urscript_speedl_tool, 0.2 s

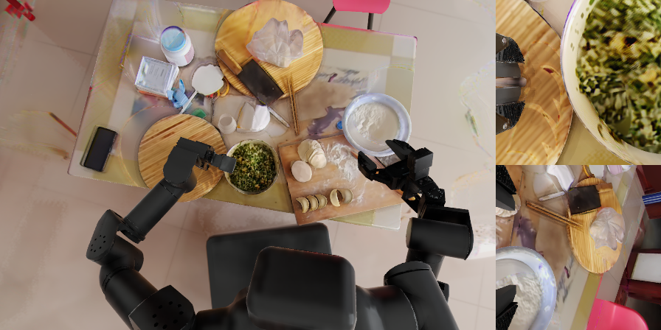R 377 890 200, -31 58 75, 92 0 38, 82. L -152 1100 192, 4 100 7, -33 8 -94, 11. Camera 1149, 0 99 15, 100 0 0

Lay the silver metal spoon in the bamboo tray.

speedl(in_tool([0.000, 0.000, 0.000, 0.00, 0.00, 0.00]), a=5) # right
rq_move(0) # right
speedl(in_tool([0.000, 0.006, 0.064, 0.02, 0.00, -0.01]), a=5) # left
rq_move(255) # left
